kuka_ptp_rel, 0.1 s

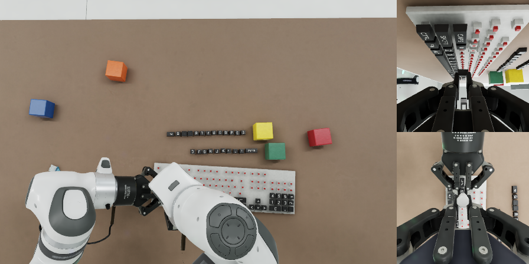R joints 39 1 9 -120 17 137 -48, 377 85 185, 2 36 -93, 100 -7 0, 15. L joints -10 -5 -16 -148 -80 126 -44, 376 91 72, -6 -82 -57, 100 -8 1, 13. Camera 457 4 867, 11 0 -99, -1 -100 0

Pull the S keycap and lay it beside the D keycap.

R: PTP_REL {A1 0.00, A2 0.06, A3 0.00, A4 -0.02, A5 0.00, A6 0.08, A7 -0.02}
R: GRIP(0.0)
L: PTP_REL {A1 0.51, A2 0.75, A3 0.57, A4 1.26, A5 0.98, A6 -0.28, A7 -0.78}
L: GRIP(0.0)
